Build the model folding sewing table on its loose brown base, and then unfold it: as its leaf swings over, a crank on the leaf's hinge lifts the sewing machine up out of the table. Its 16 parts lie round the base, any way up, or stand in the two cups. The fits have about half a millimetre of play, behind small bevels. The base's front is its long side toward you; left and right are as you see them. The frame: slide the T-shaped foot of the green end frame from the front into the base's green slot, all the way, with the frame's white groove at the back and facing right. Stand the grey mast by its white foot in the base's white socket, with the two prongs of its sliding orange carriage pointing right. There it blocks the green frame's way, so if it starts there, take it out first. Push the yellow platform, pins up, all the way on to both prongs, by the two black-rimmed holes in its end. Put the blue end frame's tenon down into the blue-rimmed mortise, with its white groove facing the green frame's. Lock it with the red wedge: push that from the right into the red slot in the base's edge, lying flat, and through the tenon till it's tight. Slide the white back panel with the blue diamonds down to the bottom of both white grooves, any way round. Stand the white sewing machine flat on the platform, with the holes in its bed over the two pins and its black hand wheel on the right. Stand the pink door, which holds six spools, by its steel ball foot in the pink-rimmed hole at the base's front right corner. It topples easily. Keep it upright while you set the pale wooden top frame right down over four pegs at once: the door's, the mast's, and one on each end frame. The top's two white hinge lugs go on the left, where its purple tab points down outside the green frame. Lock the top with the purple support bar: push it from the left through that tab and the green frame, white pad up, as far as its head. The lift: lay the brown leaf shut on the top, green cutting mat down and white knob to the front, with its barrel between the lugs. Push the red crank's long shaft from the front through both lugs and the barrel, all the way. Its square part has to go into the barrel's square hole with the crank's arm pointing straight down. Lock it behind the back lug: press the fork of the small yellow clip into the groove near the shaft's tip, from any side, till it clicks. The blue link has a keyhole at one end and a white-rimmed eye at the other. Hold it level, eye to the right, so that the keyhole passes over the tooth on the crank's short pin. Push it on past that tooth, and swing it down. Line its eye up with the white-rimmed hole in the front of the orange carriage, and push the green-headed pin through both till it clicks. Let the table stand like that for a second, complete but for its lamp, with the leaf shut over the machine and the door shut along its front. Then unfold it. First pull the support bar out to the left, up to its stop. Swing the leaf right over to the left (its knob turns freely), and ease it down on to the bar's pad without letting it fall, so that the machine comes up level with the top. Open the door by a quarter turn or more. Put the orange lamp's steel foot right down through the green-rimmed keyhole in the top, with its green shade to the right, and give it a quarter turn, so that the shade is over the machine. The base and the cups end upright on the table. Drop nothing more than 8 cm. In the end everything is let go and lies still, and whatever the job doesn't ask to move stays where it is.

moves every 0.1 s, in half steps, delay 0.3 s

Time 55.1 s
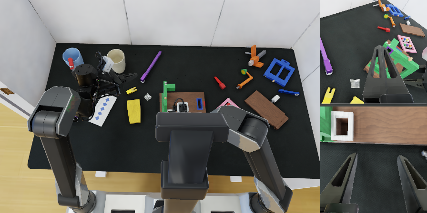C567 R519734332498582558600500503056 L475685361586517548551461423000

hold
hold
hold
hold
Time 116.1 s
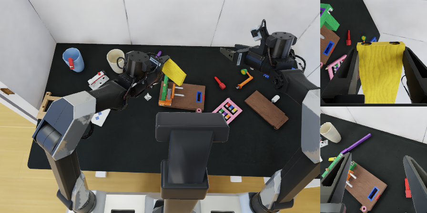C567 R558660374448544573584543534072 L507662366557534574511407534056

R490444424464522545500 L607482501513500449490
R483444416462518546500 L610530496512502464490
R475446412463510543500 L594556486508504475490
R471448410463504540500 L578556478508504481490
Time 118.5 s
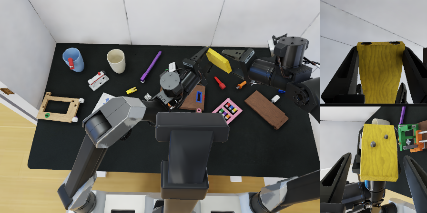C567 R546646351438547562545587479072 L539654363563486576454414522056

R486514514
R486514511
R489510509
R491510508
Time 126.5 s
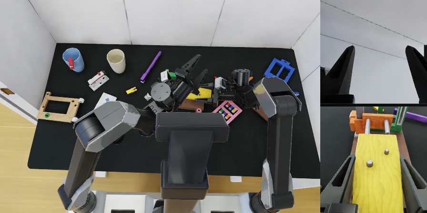C567 R535720360403522512512499599056 L532657355561487578460410517069

L498590488515486560500
L493592488513488564500
L492590483513490564500
L486584483513492564500
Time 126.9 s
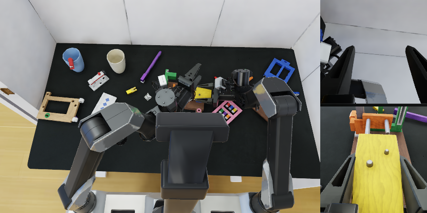C567 R535720360403522512512499599056 L530673355553502585502400501069

L486584480510494564500
L482580481510494564500
L481578479512496565500
L480574478509498562500
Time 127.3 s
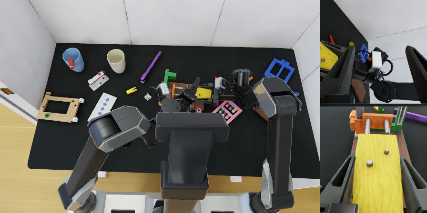C567 R535720360403522512512499599056 L527689352543515589548412492069

L480568478507500559500
L482554481505502550500
L485544484503502542500
L487534487504500530500
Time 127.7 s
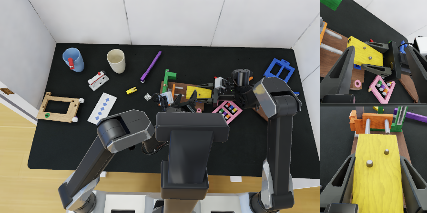C567 R535720360403522512512499599056 L522700348533524591578439488069

L491526489502500522500
L495516494499500511500
L499508498
hold
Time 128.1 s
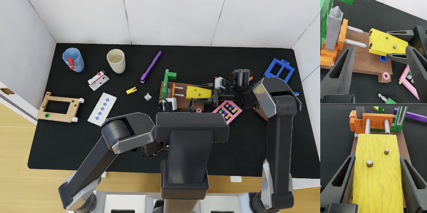C567 R535720360403522512512499599056 L520707346527528592590459486069

hold
hold
R497502503499498498490
R494504502
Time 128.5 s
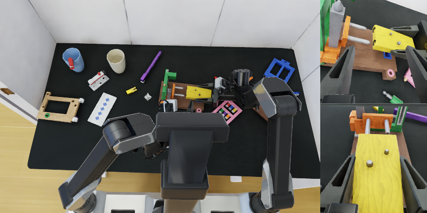C567 R535720360403523512512499599056 L519707346526529592591461486069

R494502502
hold
hold
hold
hold
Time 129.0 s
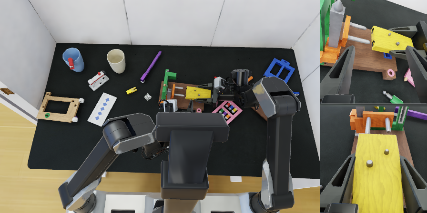C567 R535721360403523511512501599056 L519708346526529592591461486069

R494498502
R488498504502500499490
R490498503
R490498500
R488498502
R491500502
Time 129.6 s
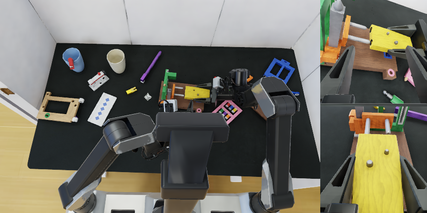C567 R533720360404524511512499599056 L519708346526530592591461486069

R496500501
hold
hold
hold
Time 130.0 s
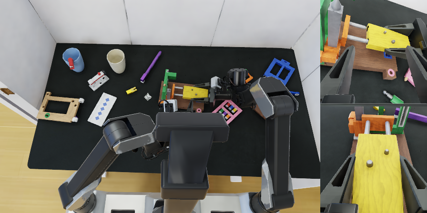C567 R532721360404524512512499599056 L519708346526530592591461486069

R494498499
R490498500
R487500500
R487500500500500497490
R493500501
hold
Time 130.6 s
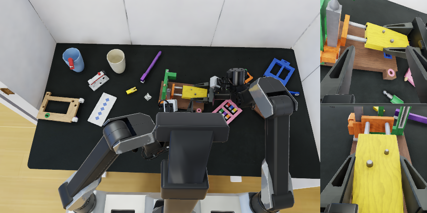C567 R530720361404524512512499599056 L519708346526530592591461486069

hold
hold
R488500502
R478500502
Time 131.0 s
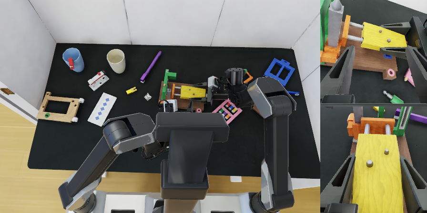C567 R529721361404525512512499599056 L519708346526530592591461486069

R477500500
R483500501
R484500503
R483500501
R483500501
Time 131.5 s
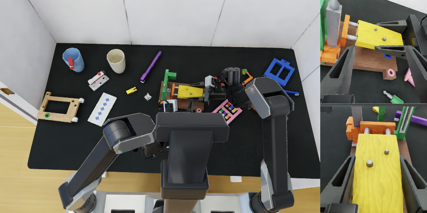C567 R525720361404525512512499599056 L519708346526530592591461486069

R488500502
R488500502
R488500502
R490500500
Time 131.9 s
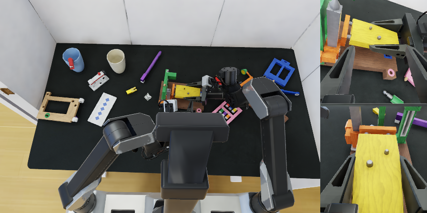C567 R523720362404525512512499599056 L519708346526530592591461486069

R496498501
hold
hold
hold
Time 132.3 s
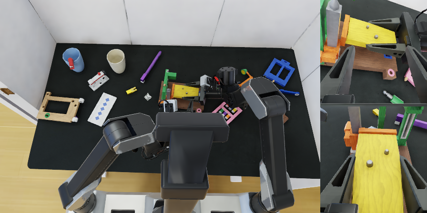C567 R522720362404525512512499599056 L519708346526530592591461486069

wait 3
R497500500502500499517
R497500500502500499517
R499500498500500500514
R506502501
R506504501
R504502499
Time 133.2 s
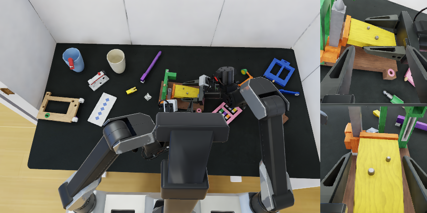C567 R520720362404525512511498599071 L519708346526530592591461486069

hold
hold
hold
R514500499
R527496499
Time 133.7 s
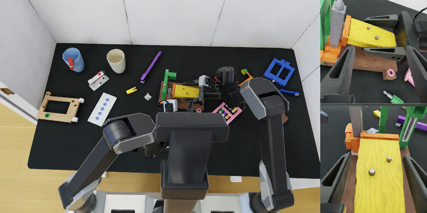C567 R521720361404525512512499599072 L519708346526530592591461486069

R533492499
R529490497
R522492495
R517494496
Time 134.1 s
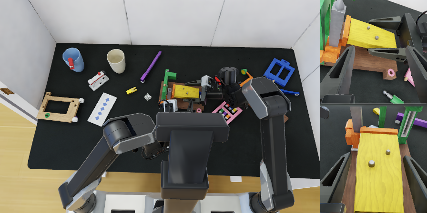C567 R525720361404525512512499599072 L519708346526530592591461486069

R512496498
R510496500
R510496497
R515494496
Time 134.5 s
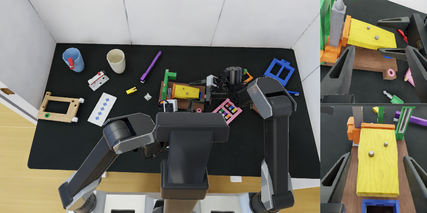C567 R528719361404525512512499599072 L519708346526530592591461486069

R515494496
R509496498
hold
hold
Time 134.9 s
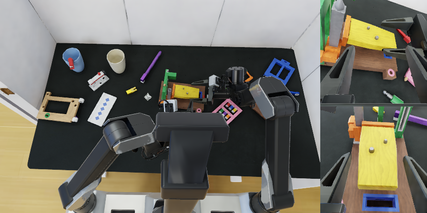C567 R531718361404525512512499599072 L519708346526530592591461486069

hold
hold
hold
R497478500500500500460
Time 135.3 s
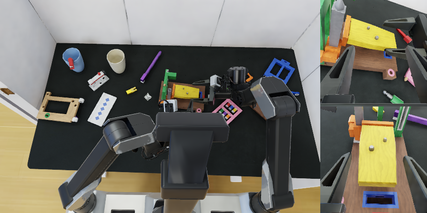C567 R531718360404525512512499599072 L519708346526530592591461486069

R496454501500500500460
R514452530494516492473
R534464555485532484492
R554492570478542479500
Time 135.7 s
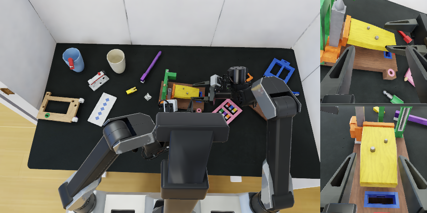C567 R532714361405527513514501599035 L519708346526530592591461486069

R568512581476550476500
R578526581475554479500
R583530574476554480500
R592534567478556482500
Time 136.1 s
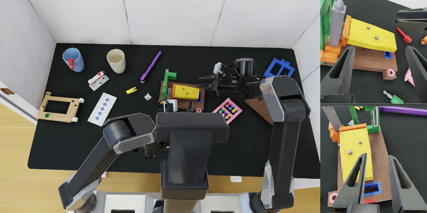C567 R543713375418545536545512588031 L519708346526530592591461486069

R594532563479558484500
R601528555480560485500
R603524548482560487500
R607520540484560487500
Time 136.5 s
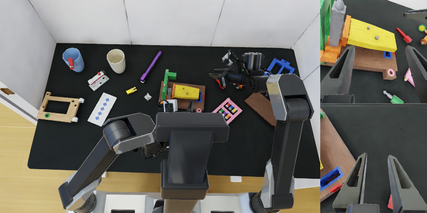C567 R559719386441560554575517564031 L519708346526530592591461486069

R610518534488560489500
R612514528491562489500
R617514521493564488500
R614508514496562488500
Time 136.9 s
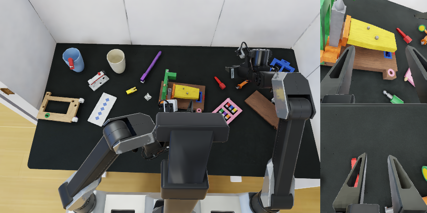C567 R584723395478572566598513517031 L519708346526530592591461486069

R614506508498562488500
R611504503501558489500
R604504501501554489500
R588508501502544490500
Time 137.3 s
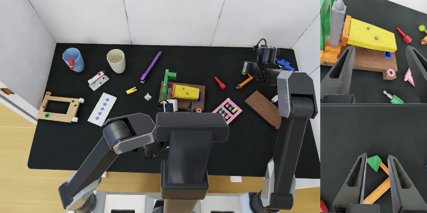C567 R604724397511574566597506477031 L519708346526530592591461486069

R575512507505536493500
R552518510503524495500
R534524514500512497500
R516516510
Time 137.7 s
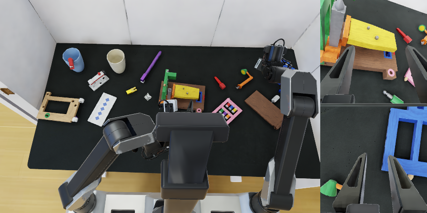C567 R622725398537571560584501446031 L519708346526530592591461486069

R508508504
hold
hold
hold
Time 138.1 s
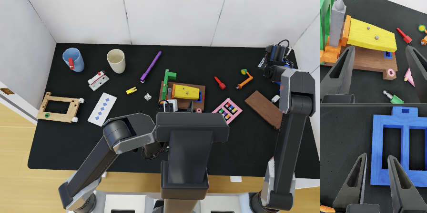C567 R627729399541571558582499443031 L519708346526530592591461486069

R508510514
R512520524
R511526520
R510526512
R510518512
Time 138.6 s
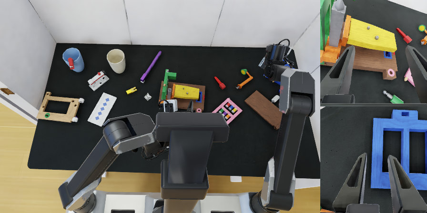C567 R628730402541570558581500442031 L519708346526530592591461486069

R510514512
R508514509
R505514506
R505514506
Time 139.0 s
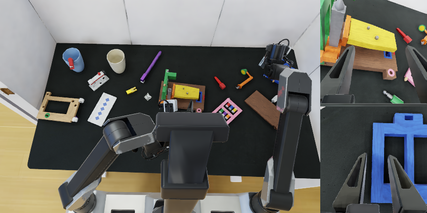C567 R630732404542570558581500441031 L519708346526530592591461486069

R505512509
R505512506
R503508503
R501504502
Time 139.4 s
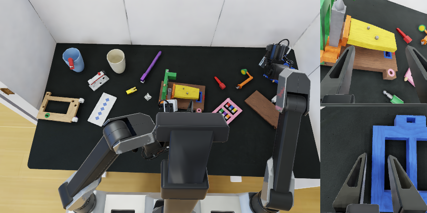C567 R631735405542570558581500441031 L519708346526530592591461486069

hold
hold
hold
hold
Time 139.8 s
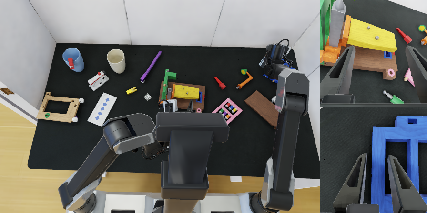C567 R631735406542570558581500441031 L519708346526530592591461486069

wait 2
R500500500500500500470
R500500500500500500470
R500500500500500500484
R500500500500500500484
